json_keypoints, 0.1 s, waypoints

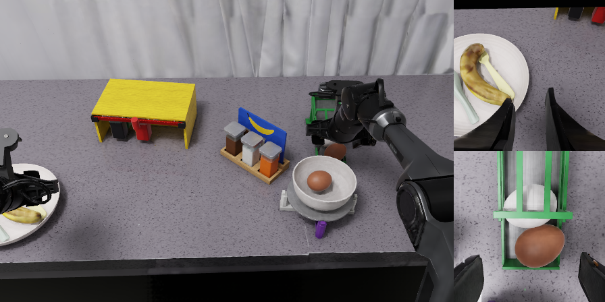R 451 -245 87, 46 -2 -89, -3 -100 0, 76. L 231 338 185, 74 11 -66, 14 -99 0, 30. Camera -251 0 726, 72 0 -69, 0 -100 0
{"right": {"points": [395.8, -243.0, 192.9, 453.2, -196.8, 86.6, 449.8, -293.1, 86.6]}, "left": {"points": [142.4, 325.6, 264.6, 234.9, 313.5, 185.1, 227.9, 363.2, 185.2]}}

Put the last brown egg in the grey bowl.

{"right": {"points": [396.6, -242.5, 183.5, 451.7, -196.1, 75.9, 447.8, -293.1, 75.9]}, "left": {"points": [143.4, 326.3, 265.2, 235.1, 313.3, 184.9, 228.2, 363.2, 184.8]}}
